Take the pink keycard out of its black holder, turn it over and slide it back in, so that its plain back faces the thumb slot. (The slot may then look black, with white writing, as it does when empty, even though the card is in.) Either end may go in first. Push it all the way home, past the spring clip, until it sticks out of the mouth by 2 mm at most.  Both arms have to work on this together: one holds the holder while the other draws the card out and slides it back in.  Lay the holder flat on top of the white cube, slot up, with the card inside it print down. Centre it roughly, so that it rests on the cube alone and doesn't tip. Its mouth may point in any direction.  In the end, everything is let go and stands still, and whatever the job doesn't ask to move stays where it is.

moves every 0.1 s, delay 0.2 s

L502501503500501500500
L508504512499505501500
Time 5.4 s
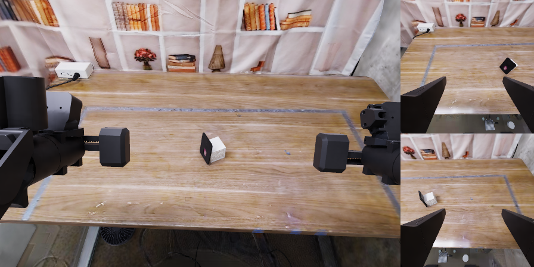C547 R566590324502562578600502496087 L443588328504562579600500495087

L516510524498510503500
L526515535498515504500
L534522542498518504500
L541529546498521505500
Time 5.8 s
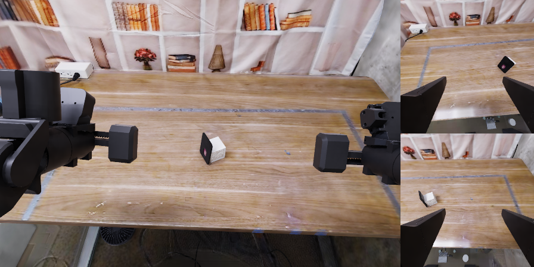C547 R566590324502562578600502496087 L449592336511564576598503483087

L547536547498524505500
L551543546499525505500
L554548541499525504500
L553551535500524504500
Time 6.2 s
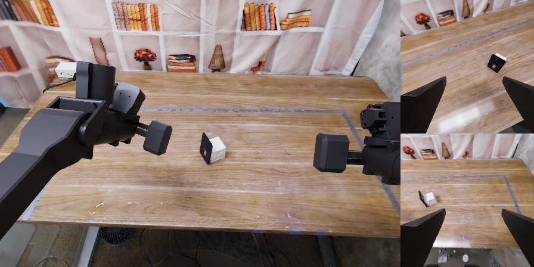C547 R566590324502562578600502496087 L468607354530568567588508452087

L551552528500523503500
L546550521500520503500
L538542514501517502500
L528532509501513501500
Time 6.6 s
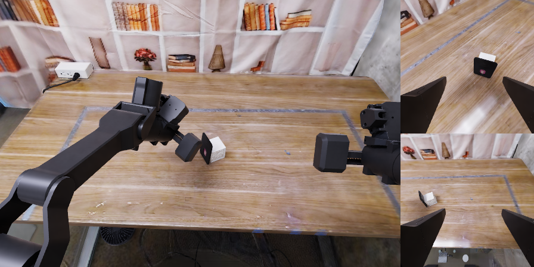C547 R566590324502562578600502496087 L489629365547570554568511427087

L517520506501508500500
L507508503
hold
hold
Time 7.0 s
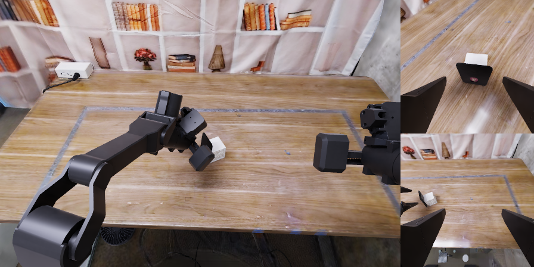C547 R566590324502562578600502496087 L497638367553570548558512419087

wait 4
L502503501
L504506503500499500500
L505507504
L504506504500499499500
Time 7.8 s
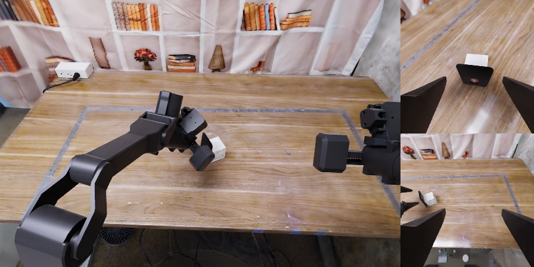C547 R566590324502562578600502496087 L497639368553570548558512419087

L503505504
L503505503
L503504502
L503503503500499499500
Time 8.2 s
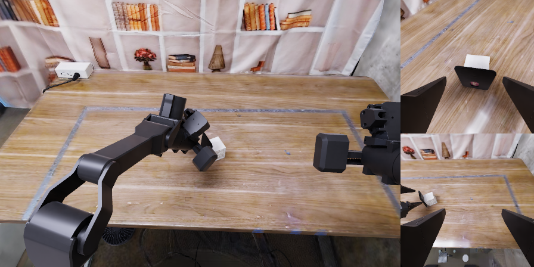C547 R566590324502562578600502496087 L499641369553570549559512420087

L502503503
L502503502
L502503502
L503504502
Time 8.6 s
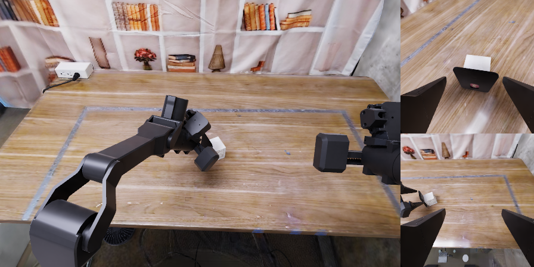C547 R566590324502562578600502496087 L500643370553569549560511420087

L502503503
L503503502
L502503503
L503504502
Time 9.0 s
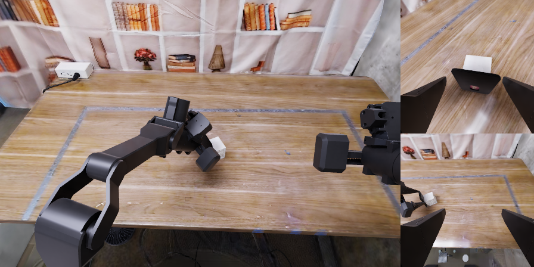C547 R566590324502562578600502496087 L501644370553569549559511420087

L502504502
L501503502
L501502501
hold
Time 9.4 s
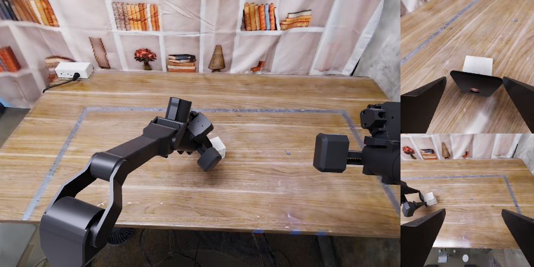C547 R566590324502562578600502496087 L501645371553569549559511420087

hold
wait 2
L499500501499500500460
L500500500499500500460
L500500500500500500460
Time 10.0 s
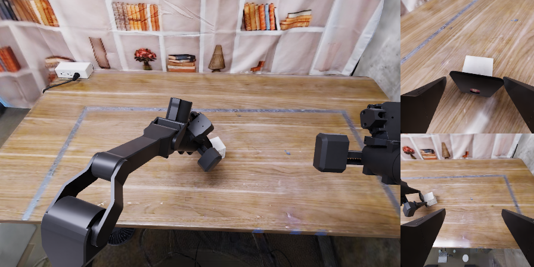C547 R566590324502562578600502496087 L502646371553569549559511420072

L499500500500500500460
L500500500500500500460
L501501500500500500460
hold
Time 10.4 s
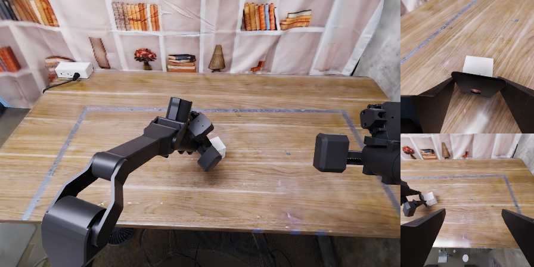C547 R566590324502562578600502496087 L502645371553569549559511420060

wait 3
L498495499
L498489498
L498484498
L498482499
L497483499
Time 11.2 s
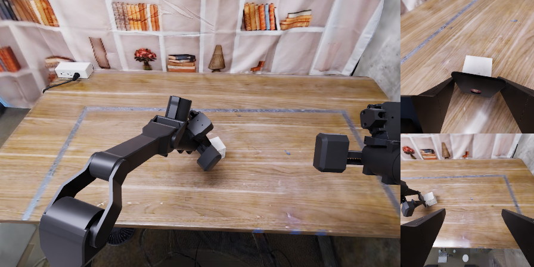C547 R566590324502562578600502496087 L501643371553570549560510420060

L498483499
L498483498
L499488499
L499495500
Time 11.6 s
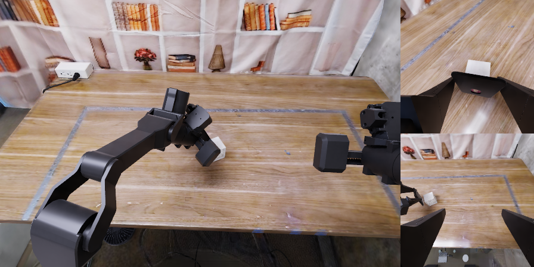C547 R566590324502562578600502496087 L500637370552570549560510421060

hold
hold
L501498500
L501498500
L501498500
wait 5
L499501500498499499490
L498500499497497498490
L496501499496495497490
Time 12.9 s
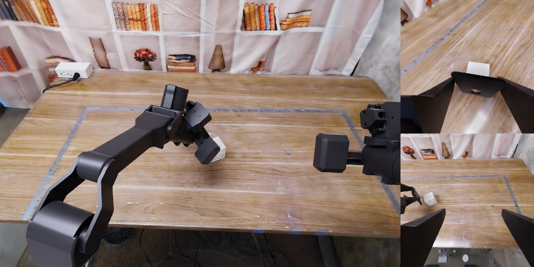C547 R566590324502562578600502496087 L500635370553570549560510421060

L495502499495493496490
L495502498494492495490
L494503498493491494490
L493503497492489493490
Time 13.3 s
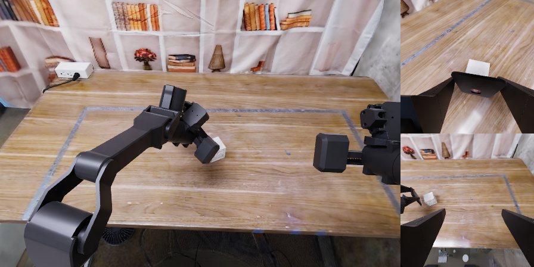C547 R566590324502562578600502496087 L498636370552570549567502425060

L491503497491488492490
L491504496489487492490
L490504496489486491490
L490504496488484490490
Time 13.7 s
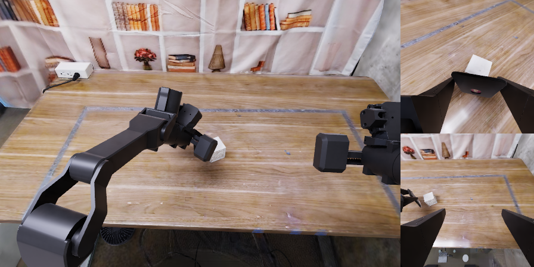C547 R566590324502562578600502496087 L495637368551571548577487438060

L489505496487483490490
L488505495487482489490
L488505494487482489490
L488507493486481488490
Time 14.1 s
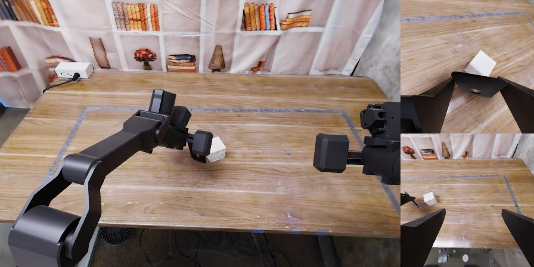C547 R566590324502562578600502496087 L490639367549573548586467461060

L488505494486480488490
L487506493485479487490
L488505493485478487490
L486506493485478487490
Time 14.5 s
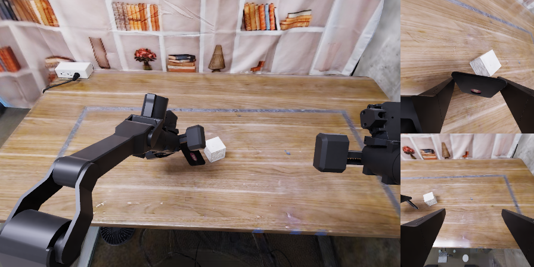C547 R566590324502562578600502496087 L485641364547574547586449494060

L487506492485478486490
L487506492485477486490
L487506491484476486490
L488505491485477486490
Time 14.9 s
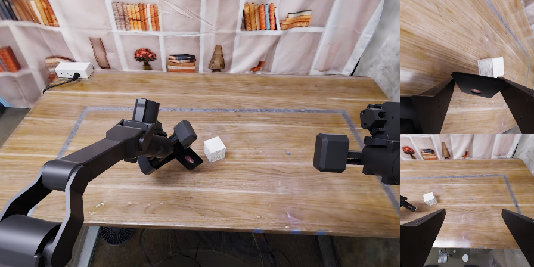C547 R566590324502562578600502496087 L480643361546576546572438531060

L487506491485476487490
L487506491485476487490
L487506491485476486490
L488507489485476486490
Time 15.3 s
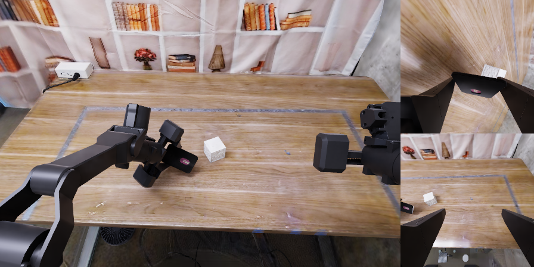C547 R566590324502562578600502496087 L475645357544578545544438564060

L488506490486476487490
L489505491486477487490
L489506490486477487490
L489505490487477488490
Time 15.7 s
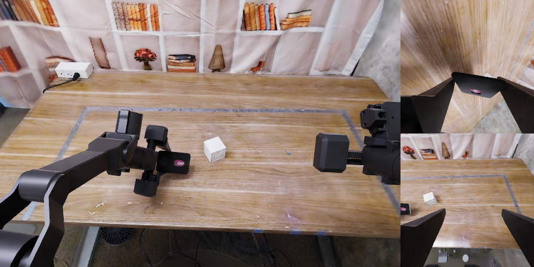C547 R566590324502562578600502496087 L470648353543579544509448585060

L490506490487478488490
L490505491488479488490
L490505491489479489490
L491505491489480490490
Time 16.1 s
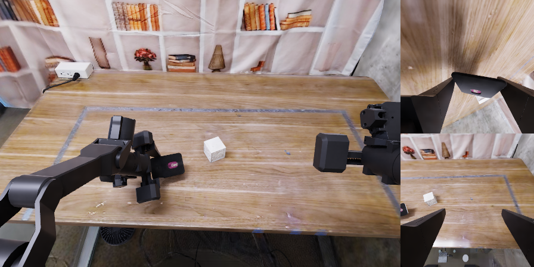C547 R566590324502562578600502496087 L465650349542580543474465590060

L492505491489481490490
L492504492490482490490
L493505491491483491490
L494503493492484492490
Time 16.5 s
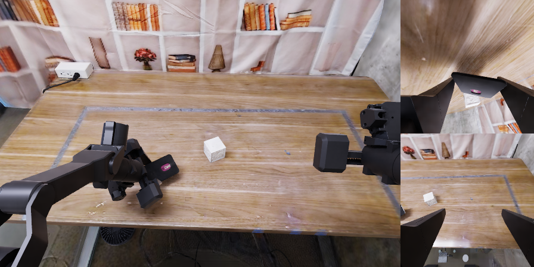C547 R566590324502562578600502496087 L462651346541581542447483583060

L494503494492485492490
L495504494493487493490
L495503494493488494490
L496502495494490495490
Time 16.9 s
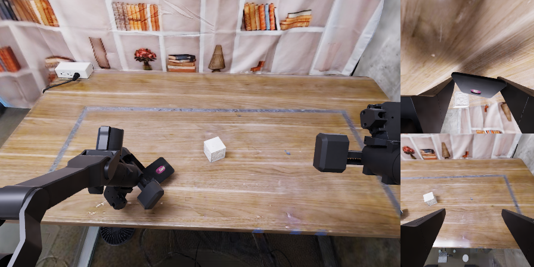C547 R566590324502562578600502496087 L460653343540582542430498571060

L497502496496492496490
L497502497497493497490
L498502497497495498490
L499501499498497498490
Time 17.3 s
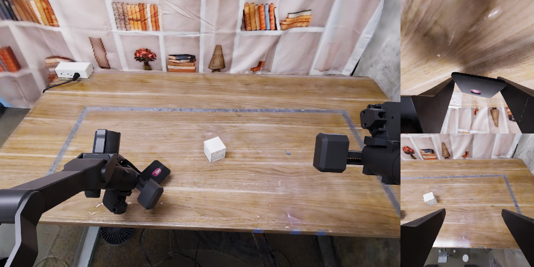C547 R566590324502562578600502496087 L458653341540582542422506563060

hold
hold
hold
hold
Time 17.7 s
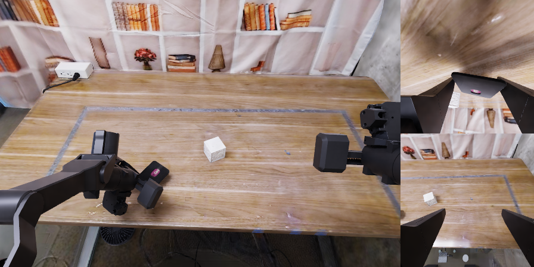C547 R566590324502562578600502496087 L458653341540582541421508560060

hold
L500503500
L500505500
L500506500
L500505500
L500505499
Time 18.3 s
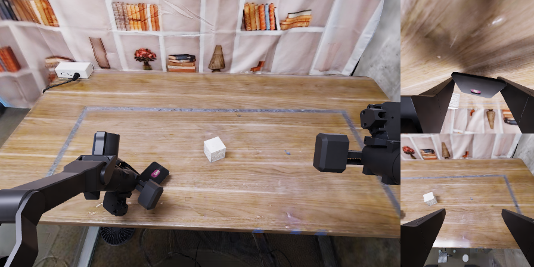C547 R566590324502562578600502496087 L458655341540582541421508560060

L500504500
L500505500
L500505500
L500504500
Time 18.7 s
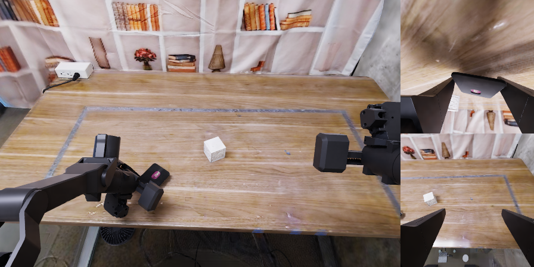C547 R566590324502562578600502496087 L458657341540582541421508560060

L500505500
L500504501
L500505500
L500505500
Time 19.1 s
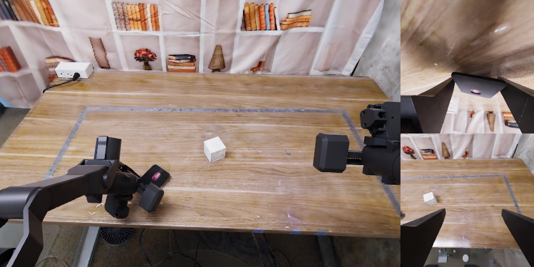C547 R566590324502562578600502496087 L458659341540582541421508560060

L500504500
L500504499
L500502499
L500502499
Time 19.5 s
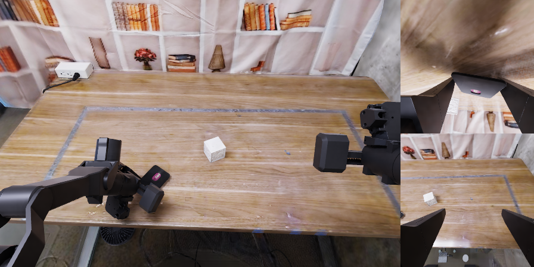C547 R566590324502562578600502496087 L458659341540582542421508560060

L500503499
hold
L500502499
L500502499
L500502499
L500502499
L500502500
L500503499
L500502499
L500502499
L500501499499500501527
L500499499499500501527
L500499500500500500525
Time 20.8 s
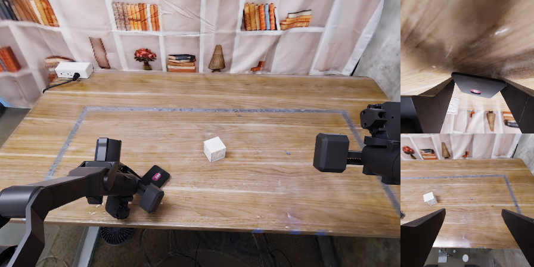C547 R566590324502562578600502496087 L458659342540582542421508560061

L499500500500500500505
L499500501495499505500
L500497503490498510500
L501497503487497512500
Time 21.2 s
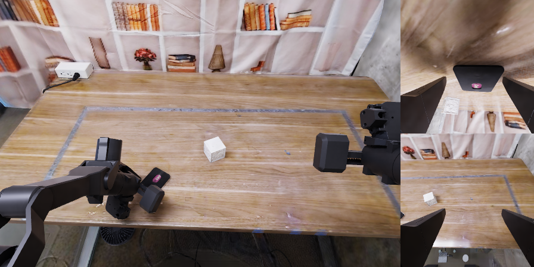C547 R566590324502562578600502496087 L458659342538583540420508560087

L501499502487498512500
L501500503488498512500
L500502503488498512500
L500502502492498508500
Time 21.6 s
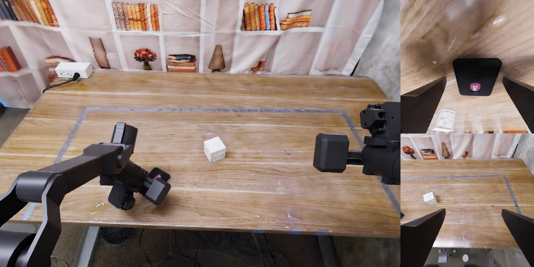C547 R566590324502562578600502496087 L459659343521594525418503557087

L500502501494499506500
L500504501494499505500
L500504502493499507500
L500503502494499506500
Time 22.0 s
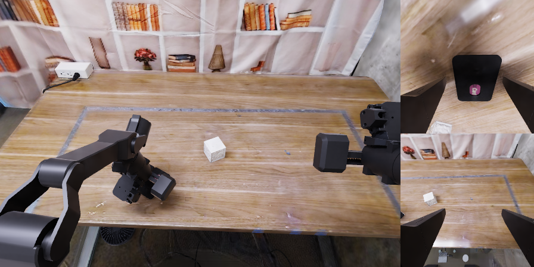C547 R566590324502562578600502496087 L459660343511598515416501555087

L500501501497500503500
hold
hold
hold
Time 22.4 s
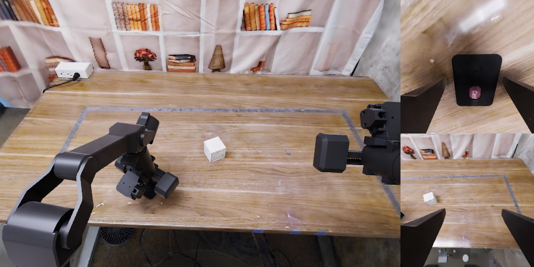C547 R566590324502562578600502496087 L459661343506599510416500554087

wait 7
L500500500500500500460
L500500500500500500460
L500500500500500500460
L499500501500499501460
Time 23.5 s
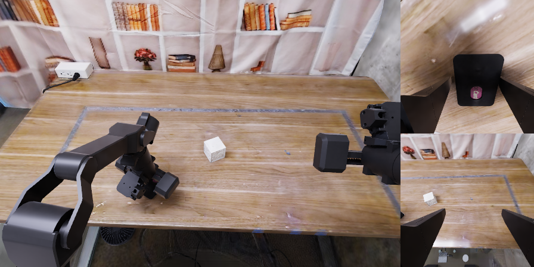C547 R566590324502562578600502496087 L460661343507599509416500554061

L499500500500499500460
L500499501500500500460
hold
hold
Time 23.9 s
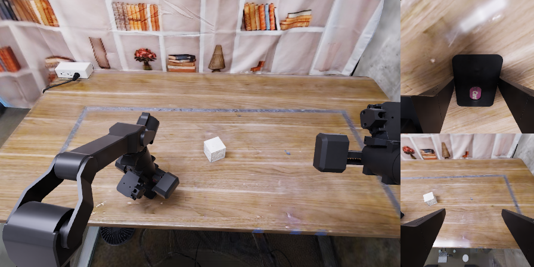C547 R566590324502562578600502496087 L459661343506599510416500554060

hold
hold
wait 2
R500500500500500500464 L500495500
R500500500500500500464 L500491499
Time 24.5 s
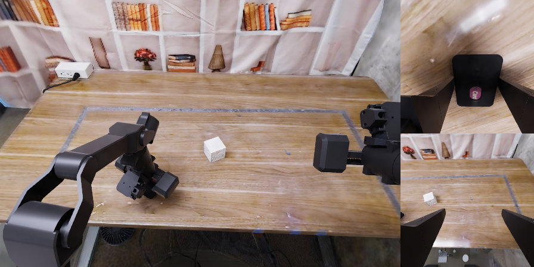C547 R566590324502562578600502496087 L459661343506599509416500554060

R500500500500500500479 L500490499
L501490500
R500500500500500500505 L500491500
L501492500
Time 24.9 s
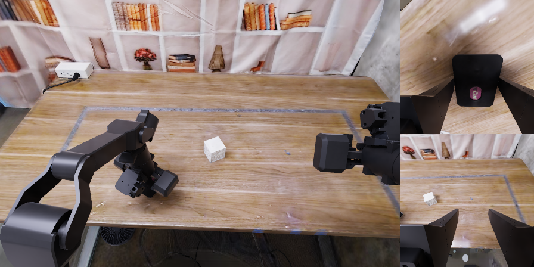C547 R566590324502562578600502496053 L459658343506599509416500554060

L500492500
L500493500
L500493500
L501494500
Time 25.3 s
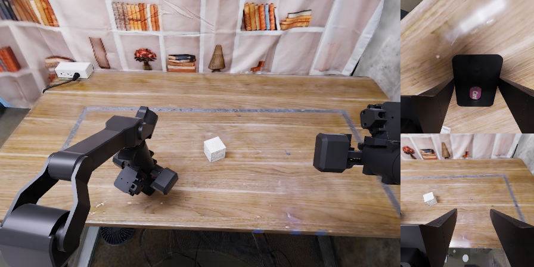C547 R566590324502562578600502496050 L459655343506599509416500554060

L500494500
L500494500
L500494500
L501494501
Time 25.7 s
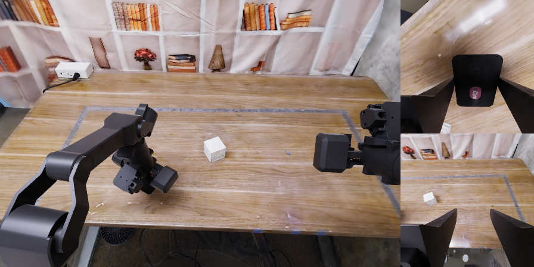C547 R566590324502562578600502496050 L459653343506599509416500554060

L501494500
L500494500
L500495500
L500495500
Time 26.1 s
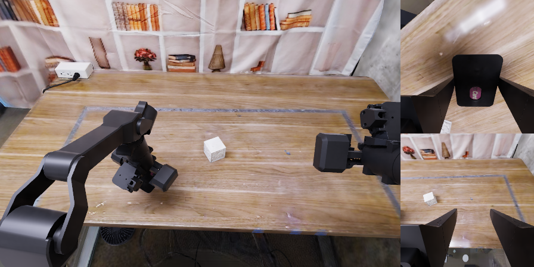C547 R566590324502562578600502496050 L459651343506599509416500554060

L500495500
L501497500
hold
hold
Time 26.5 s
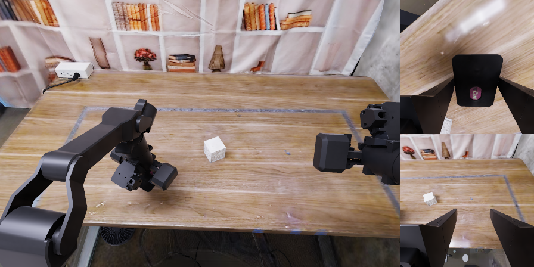C547 R566590324502562578600502496050 L459650343506599509416500554060

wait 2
L502498500501503500490
L502498500501507499490
L504498500500511499490
L505496501500514499490
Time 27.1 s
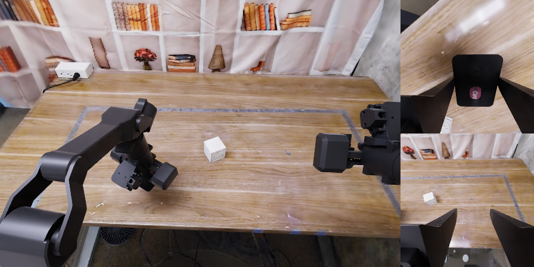C547 R566590324502562578600502496050 L459649343506599510418499557060

L505495501501515499490
L506496500501518499490
L507494500502521499490
L508492501502523498490
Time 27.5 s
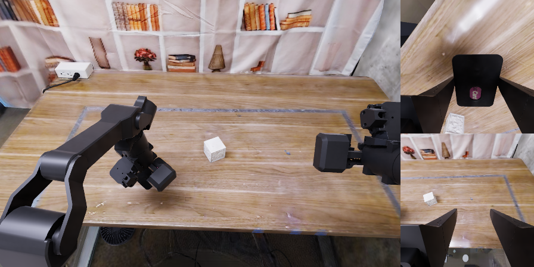C547 R566590324502562578600502496050 L461648344510599509431500573060

L508493500503524498490
L508492500503525498490
L509492500504526498490
L509490501505527498490
